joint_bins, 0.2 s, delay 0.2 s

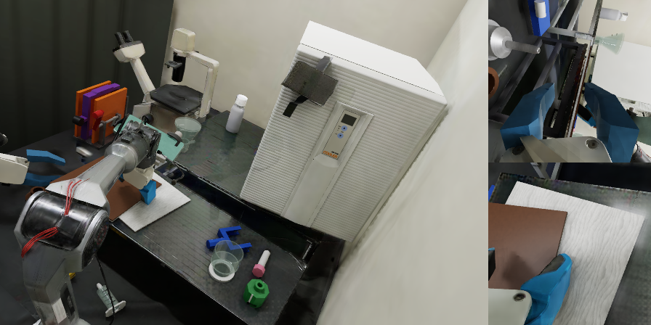R joints 18 82 -74 7 50 147, 372 -119 179, 47 30 -83, 18 -95 -25, 65. L joints 1 65 -11 51 -48 8, 316 89 147, 77 -62 -19, 25 1 97, 39. Camera -253 -536 786, 83 21 -51, 40 -87 29

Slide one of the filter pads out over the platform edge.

123 128 122 130 135 124 137 128 128 128 128 128 128 82
